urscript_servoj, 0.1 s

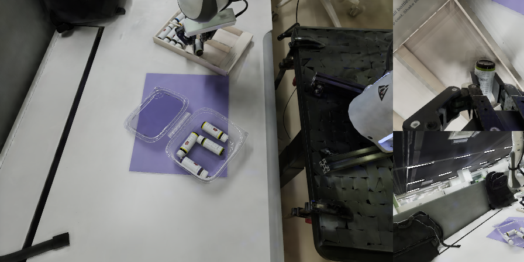R joints -23 36 -5 -125 11 160 30, 470 -270 28, 0 1 -100, 93 36 0, 22. Camera 422 350 668, 4 -44 -90, -100 -7 -1
servoj([-0.4049, 0.6293, -0.0907, -2.1788, 0.1941, 2.7854, 0.5226])
rq_move(191)

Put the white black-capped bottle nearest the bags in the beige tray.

servoj([-0.4163, 0.6510, -0.0795, -2.1670, 0.2014, 2.8001, 0.5105])
rq_move(255)
